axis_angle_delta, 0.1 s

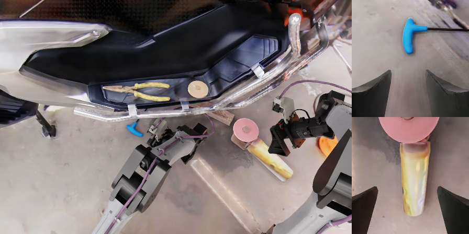R 315 -397 139, 31 46 -83, 57 -79 -22, 86. L 431 26 47, 62 71 -34, 77 -64 5, 49. Camera 54 -12 899, 47 -7 -88, -14 -99 0

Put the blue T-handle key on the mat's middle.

right position: -0.1 -0.2 -1.9; rotation: 0.24 0.92 -0.31 3.3; gripper: 8.7
left position: 0.2 0.2 0.2; rotation: 0.38 -0.92 0.02 1.3; gripper: 4.7
